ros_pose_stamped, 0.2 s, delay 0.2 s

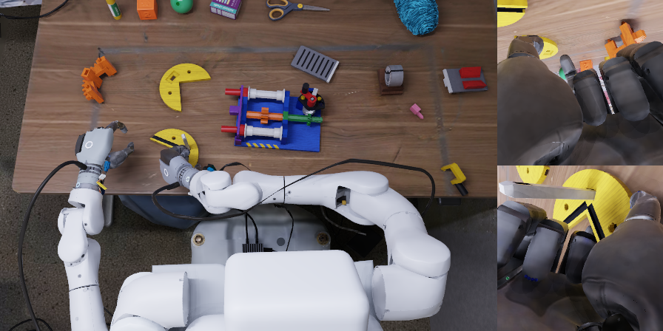R 391 220 17, 64 -29 -71, -41 -91 0, 58, tips -64 -135 232, -63 -205 232, -25 -142 130, -7 -151 124, 12 -154 121. L 433 372 101, 41 -25 -88, 86 43 28, 28, tips -53 147 226, -53 183 227, -20 146 129, -1 148 123, 18 153 118. Camera -14 54 1279, 29 -1 -96, -2 -100 0
right_pose: {position: {x: 0.3910, y: 0.2196, z: 0.0174}, orientation: {x: 0.904, y: -0.195, z: 0.373, w: 0.079}}
right_gripper: {position: 0.0583}
right_thumb: {thumb_x: -0.0635, thumb_y: -0.1350, thumb_z: 0.2318}
right_index: {index_x: -0.0625, index_y: -0.2053, index_z: 0.2318}
right_middle: {middle_x: -0.0253, middle_y: -0.1419, middle_z: 0.1305}
right_ring: {ring_x: -0.0070, ring_y: -0.1505, ring_z: 0.1236}
right_little: {little_x: 0.0122, little_y: -0.1545, little_z: 0.1209}
left_pose: {position: {x: 0.4325, y: 0.3723, z: 0.1006}, orientation: {x: 0.534, y: 0.808, z: 0.009, w: 0.250}}
left_gripper: {position: 0.0276}
left_thumb: {thumb_x: -0.0530, thumb_y: 0.1466, thumb_z: 0.2264}
left_index: {index_x: -0.0534, index_y: 0.1826, index_z: 0.2267}
left_middle: {middle_x: -0.0204, middle_y: 0.1456, middle_z: 0.1291}
left_ring: {ring_x: -0.0010, ring_y: 0.1485, ring_z: 0.1233}
left_little: {little_x: 0.0181, little_y: 0.1532, little_z: 0.1184}

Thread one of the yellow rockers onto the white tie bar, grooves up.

right_pose: {position: {x: 0.3896, y: 0.2215, z: 0.0173}, orientation: {x: 0.904, y: -0.192, z: 0.373, w: 0.076}}
right_gripper: {position: 0.0595}
right_thumb: {thumb_x: -0.0636, thumb_y: -0.1349, thumb_z: 0.2318}
left_pose: {position: {x: 0.4325, y: 0.3724, z: 0.1007}, orientation: {x: 0.534, y: 0.807, z: 0.009, w: 0.250}}
left_gripper: {position: 0.0301}
left_thumb: {thumb_x: -0.0528, thumb_y: 0.1470, thumb_z: 0.2262}
left_index: {index_x: -0.0531, index_y: 0.1818, index_z: 0.2265}
